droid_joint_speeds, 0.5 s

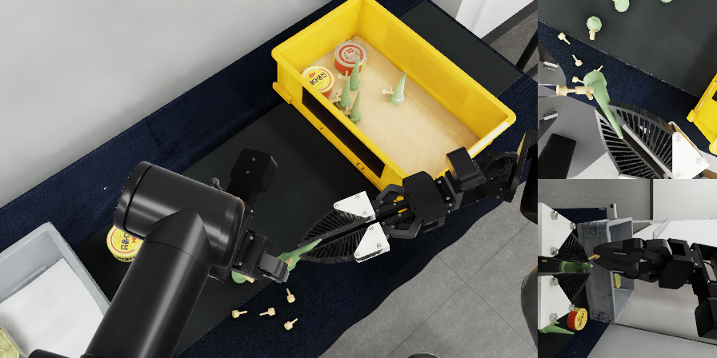R joints 2 -43 31 -88 -24 -21 41, 393 -28 208, 35 91 -23, 94 -35 6, 13. L joints -70 28 -84 -88 60 72 -26, 394 38 211, -18 -32 -93, -87 -39 30, 12. Camera 172 233 1117, 35 -29 -89, -64 -77 0

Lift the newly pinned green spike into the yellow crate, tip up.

[0.00, 0.00, 0.00, 0.00, 0.00, 0.00, 0.00, 1.00, -0.06, -0.06, -0.10, 0.09, 0.10, -0.08, 0.05, 1.00]
